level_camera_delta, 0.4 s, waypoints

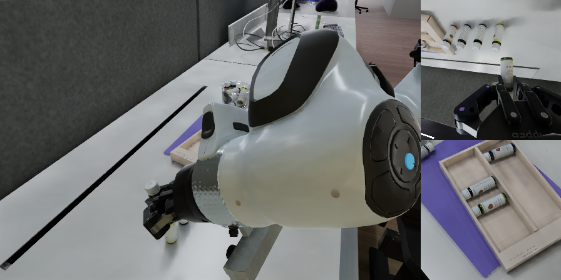R -80 321 316, -56 63 53, -56 17 -81, 23. Camera 478, 0 55 83, 100 0 0

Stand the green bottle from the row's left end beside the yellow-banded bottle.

R486580489501498533477
